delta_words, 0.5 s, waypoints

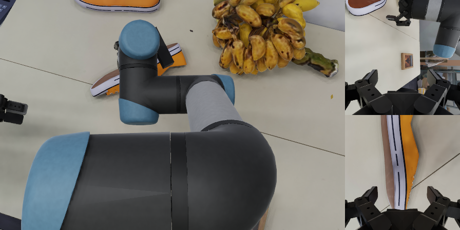R -111 857 517, -17 94 30, 45 34 -82, 85. L -315 720 336, 90 44 -4, 43 -89 -16, 85. Camera 941, 0 91 42, 100 0 0

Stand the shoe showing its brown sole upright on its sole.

R right 7 down 12 tipaway 5 tipleft 2 open 1 L right 0 open 1
